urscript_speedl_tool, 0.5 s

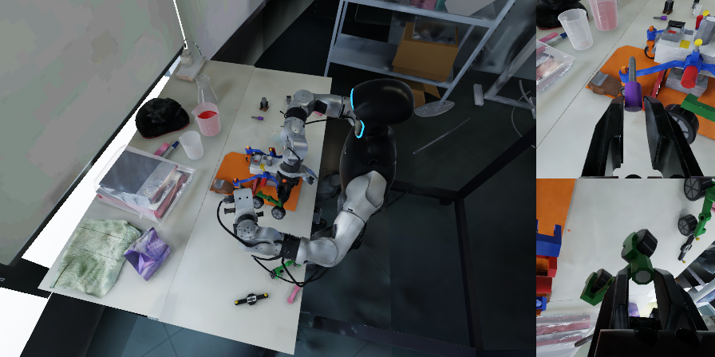R 39 748 397, -20 88 -43, 28 -37 -89, 18. L -84 750 404, -19 40 89, 98 7 18, 13. Camera 902, 0 85 53, 100 0 0

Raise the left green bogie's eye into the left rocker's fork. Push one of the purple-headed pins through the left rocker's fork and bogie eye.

speedl(in_tool([0.165, -0.101, 0.038, 0.58, 0.62, -0.38]), a=5) # right
rq_move(255) # right
speedl(in_tool([-0.116, 0.175, 0.002, -0.70, -0.20, 0.20]), a=5) # left
rq_move(255) # left
